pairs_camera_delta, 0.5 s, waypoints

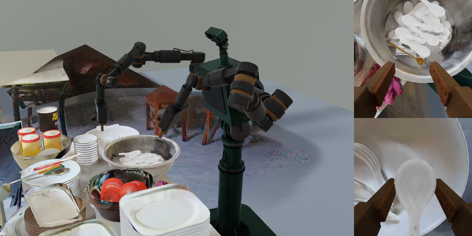R -402 46 2002, -7 88 48, -29 -47 83, 38. L -58 68 1606, -41 77 49, 43 -31 84, 36. Base. Camera 834, 0 -94 -34

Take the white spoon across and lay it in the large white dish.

R: position x=-7 y=+53 z=+25 rotation rx=+1.3 ry=-9.0 rz=-3.0 grip=-12 | L: position x=+0 y=+0 z=+0 grip=-1 | base forward=+0 left=+0 turn_left=+0.0
